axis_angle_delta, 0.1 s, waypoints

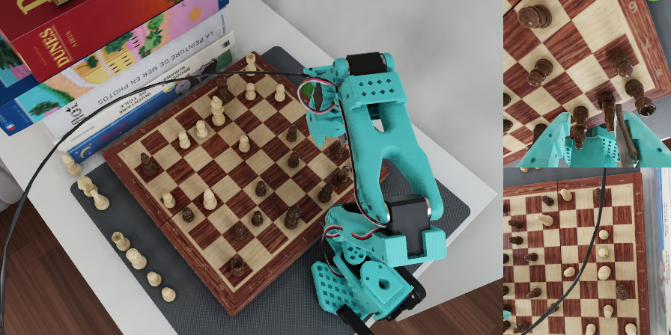R 115 -80 91, 9 -4 -100, -50 -86 -1, 18. Camera -26 180 559, 34 -29 -89, -64 -77 1

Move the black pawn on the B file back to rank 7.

position: 4.8 0.5 -1.3; rotation: 0.08 0.22 0.97 6.7; gripper: 2.0
